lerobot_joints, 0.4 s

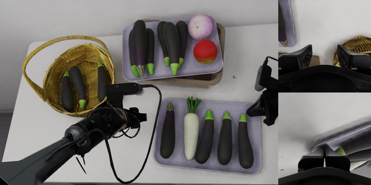R joints -4 121 -59 52 51 -111, 322 -185 18, -5 61 -79, -90 31 30, 0. L joints -30 87 -43 22 35 -52, 278 184 114, 36 7 -93, -6 100 5, 51. Camera 0 3 863, 42 16 -89, 3 -99 -17
{"right_j1.pos": -3.9, "right_j2.pos": 121.5, "right_j3.pos": -58.6, "right_j4.pos": 52.5, "right_j5.pos": 51.2, "right_j6.pos": -111.3, "right_grip.pos": 0, "left_j1.pos": -29.8, "left_j2.pos": 87.3, "left_j3.pos": -42.9, "left_j4.pos": 21.6, "left_j5.pos": 34.9, "left_j6.pos": -51.7, "left_grip.pos": 51}

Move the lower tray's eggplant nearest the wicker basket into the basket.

{"right_j1.pos": -3.9, "right_j2.pos": 121.5, "right_j3.pos": -58.6, "right_j4.pos": 52.5, "right_j5.pos": 51.1, "right_j6.pos": -111.3, "right_grip.pos": 0, "left_j1.pos": -53.5, "left_j2.pos": 93.5, "left_j3.pos": -40.6, "left_j4.pos": 37.2, "left_j5.pos": 30.7, "left_j6.pos": -83.5, "left_grip.pos": 52}
